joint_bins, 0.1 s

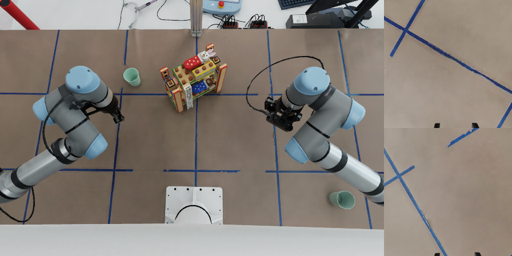R joints 49 -72 129 -115 121 262, 406 -322 242, 0 0 -100, 52 86 0, 44. L joints -48 -110 -125 -72 -122 -173, 416 307 241, 0 0 -100, 87 49 0, 41. Camera 143 -10 1103, 24 2 -97, 1 -100 -2

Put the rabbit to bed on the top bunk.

128 128 128 128 128 128 130 128 128 128 128 128 128 119
